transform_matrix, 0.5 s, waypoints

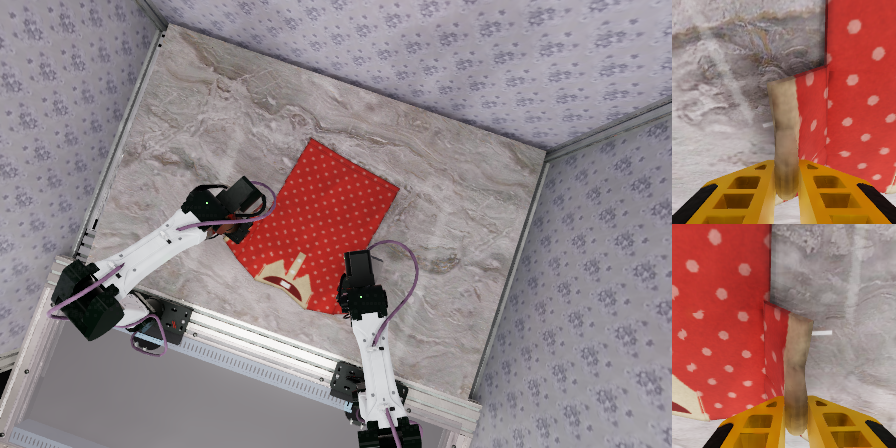R 226 -185 70, -7 2 -100, -4 -100 -1, 11. L 291 157 65, -5 1 -100, -32 -95 0, 11. Camera 326 -96 996, 5 2 -100, 33 -94 0
right matrix: 0.997 -0.043 -0.072 0.226 -0.041 -0.999 0.018 -0.185 -0.072 -0.015 -0.997 0.070; gripper: 0.011
left matrix: 0.947 -0.317 -0.050 0.291 -0.317 -0.948 0.014 0.157 -0.052 0.003 -0.999 0.065; gripper: 0.011

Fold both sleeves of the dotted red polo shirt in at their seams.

right matrix: 0.954 -0.249 -0.164 0.220 -0.254 -0.967 -0.006 -0.133 -0.157 0.047 -0.986 0.076; gripper: 0.000
left matrix: 0.980 -0.117 -0.162 0.265 -0.109 -0.992 0.061 0.105 -0.168 -0.042 -0.985 0.081; gripper: 0.000
